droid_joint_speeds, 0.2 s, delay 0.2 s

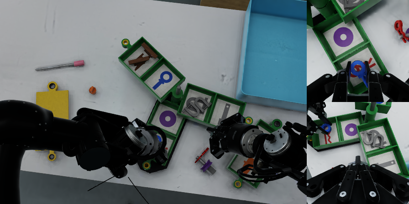R joints 85 -43 -27 101 86 -19 -2, 348 -139 110, 25 44 -86, 87 -50 0, 0. L joints -89 3 24 -89 -131 20 -33, 316 5 60, 22 -25 -94, -73 -68 1, 30. Camera 174 -2 1019, 25 3 -97, 11 -99 0

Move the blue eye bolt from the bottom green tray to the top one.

[0.00, 0.00, 0.00, 0.00, 0.00, 0.00, 0.00, 1.00, -0.19, 0.42, 0.02, 0.26, 0.51, 0.29, 0.77, 1.00]
